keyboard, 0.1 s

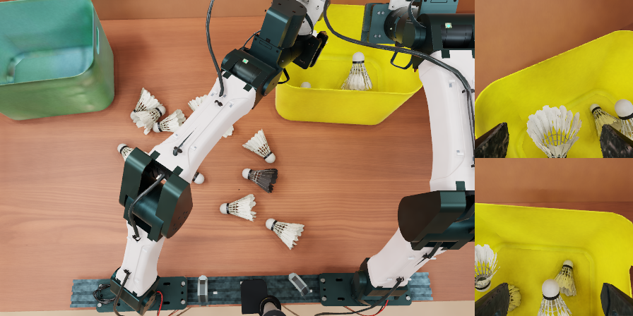R 278 602 485, 1 72 69, 100 -1 0, 60. L 140 637 492, 53 46 72, 81 0 -59, 60. Camera 908, -1 95 32, 100 1 0

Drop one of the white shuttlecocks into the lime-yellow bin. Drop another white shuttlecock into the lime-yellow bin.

R> z20 L> a1 z20
